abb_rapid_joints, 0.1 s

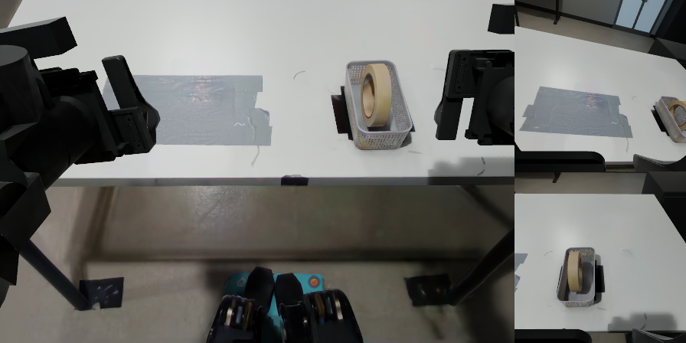R joints 3 91 99 -38 3 1, 448 -236 199, 86 -1 -50, -1 -100 1, 74. L joints -3 81 87 -27 7 -12, 425 195 222, 92 -17 -36, -9 -97 24, 73. Camera 71 31 611, 58 1 -81, 0 -100 -1
T_ROB_R: MoveAbsJ [3.2,91.1,98.7,-37.9,3.4,1.5], vmax, fine, tool0;
T_ROB_R: g_MoveTo 74.0;
T_ROB_L: MoveAbsJ [-3.1,81.4,87.2,-27.2,6.9,-12.3], vmax, fine, tool0;
T_ROB_L: g_MoveTo 73.5;

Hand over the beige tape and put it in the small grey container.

Stop;
